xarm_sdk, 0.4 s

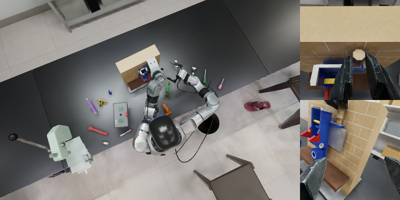R 351 -195 193, 76 65 8, 61 -75 26, 81. L 401 -90 260, 86 4 -51, 5 -100 1, 16. Camera 17 69 1189, 20 -8 -98, -41 -91 -1
right.set_servo_cartesian([351.2, -194.7, 192.9, 73.7, -74.5, 146.4])
right.set_gripper_position(843)
left.set_servo_cartesian([401.4, -89.5, 259.9, 179.2, -59.5, 3.5])
left.set_gripper_position(162)

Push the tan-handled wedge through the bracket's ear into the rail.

right.set_servo_cartesian([351.1, -194.5, 192.8, 73.7, -74.5, 146.4])
right.set_gripper_position(850)
left.set_servo_cartesian([402.3, -85.8, 261.8, 182.6, -62.6, 1.9])
left.set_gripper_position(0)
